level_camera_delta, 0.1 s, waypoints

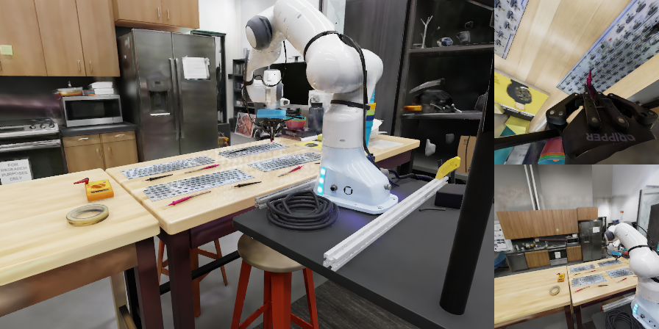R 129 307 1491, 4 98 20, -97 -1 24, 10. Camera 358, 0 29 96, 100 1 0

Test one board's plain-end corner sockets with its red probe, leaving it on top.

R477500497491554504490
